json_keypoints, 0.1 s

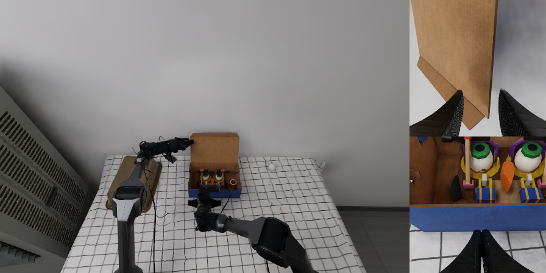R 350 51 78, 72 -1 -69, 0 -100 1, 0. L 588 135 207, 53 -80 -28, 68 60 -43, 31. Camera -67 48 936, 69 1 -73, 1 -100 0
{"right": {"points": [263.7, 51.9, 161.2, 350.3, 61.0, 78.0, 350.3, 41.0, 78.2]}, "left": {"points": [523.9, 231.3, 240.7, 605.0, 150.6, 196.3, 570.1, 119.8, 218.3]}}

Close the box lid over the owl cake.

{"right": {"points": [272.1, 51.0, 154.7, 358.4, 61.9, 71.4, 358.4, 41.9, 71.3]}, "left": {"points": [530.1, 219.0, 236.8, 611.0, 139.0, 190.5, 575.6, 107.6, 212.1]}}
